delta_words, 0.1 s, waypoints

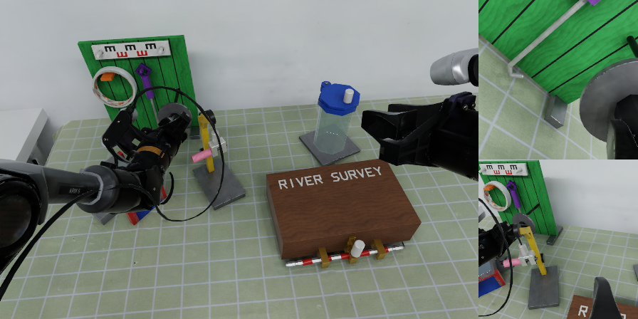R 156 277 303, -49 36 79, 87 20 45, 37. L -156 464 503, 9 30 95, 70 -70 16, 24. Camera 588, -4 75 66, 100 5 0

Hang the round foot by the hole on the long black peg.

R right 0 tipnear 1 open 1 L right 1 up 15 away 13 tipaway 3 close 24
